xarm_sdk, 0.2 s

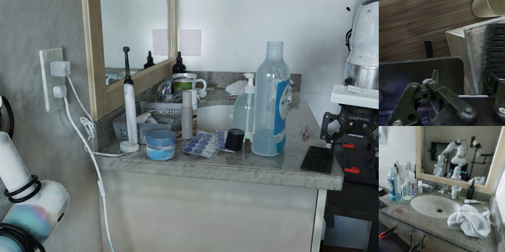R 165 300 6, 4 2 -100, 100 -9 4, 77. Camera 248 1118 315, 33 -90 -29, -94 -35 0
arm.set_servo_cartesian([165.3, 299.5, 6.2, 177.8, -1.3, 84.9])
arm.set_gripper_position(750)

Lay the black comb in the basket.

arm.set_servo_cartesian([152.5, 286.4, 1.3, 179.8, 0.2, 84.8])
arm.set_gripper_position(753)
